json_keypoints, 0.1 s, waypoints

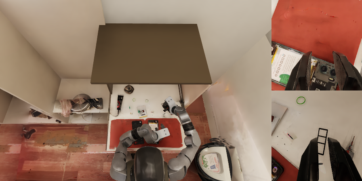R 397 -153 77, 52 44 -74, 58 -81 -7, 13. L 194 -121 68, 18 -53 -83, -96 -30 -2, 28. Camera 56 59 1055, 43 -1 -90, -1 -100 1
{"right": {"points": [334.7, -205.5, 165.6, 387.2, -139.8, 78.4, 406.3, -166.3, 76.0]}, "left": {"points": [173.1, -57.8, 167.3, 171.3, -128.3, 67.3, 217.3, -114.1, 68.1]}}

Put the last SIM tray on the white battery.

{"right": {"points": [334.8, -185.3, 168.2, 390.5, -120.5, 82.6, 407.4, -145.3, 80.1]}, "left": {"points": [185.2, -17.3, 179.9, 187.5, -93.7, 84.3, 232.9, -77.2, 84.4]}}
